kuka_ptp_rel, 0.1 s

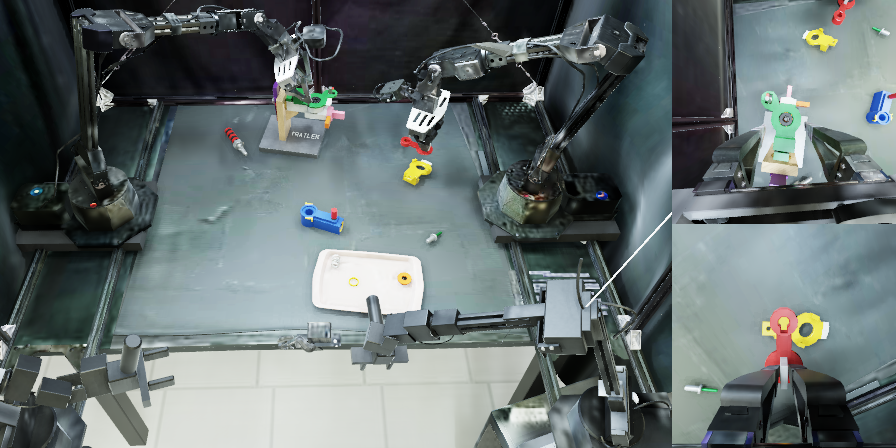R joints -27 -16 41 -1 62 4, 112 -243 126, 2 2 -100, 87 -49 1, 6. L joints 37 16 0 -22 48 50, 264 22 170, 2 -53 -85, -100 4 -4, 59. Camera -883 -16 1017, 65 -2 -76, -2 -100 0

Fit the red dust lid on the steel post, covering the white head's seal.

R: PTP_REL {A1 -2.27, A2 -0.01, A3 -1.66, A4 0.16, A5 1.82, A6 -3.05}
R: GRIP(0.0)
L: PTP_REL {A1 -0.80, A2 -1.02, A3 1.56, A4 2.55, A5 -1.80, A6 -3.88}
L: GRIP(60.2)
